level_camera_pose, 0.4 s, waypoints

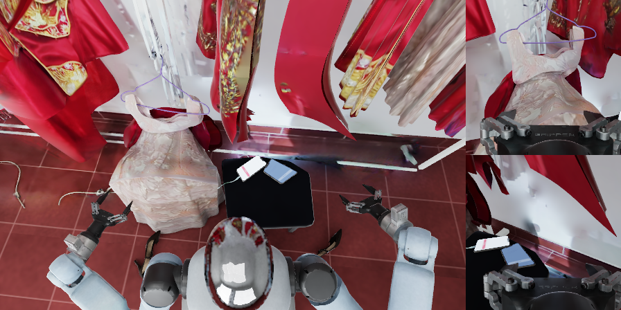R 449 1024 311, -32 58 75, 92 -1 40, 104. L -446 1016 287, 36 24 90, 93 0 -37, 104. Camera 1747, -1 91 41, 100 1 0
R612756328468558575592499540104 L389754322536524590593500463104

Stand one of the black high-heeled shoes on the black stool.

L379780318529536589596493472104
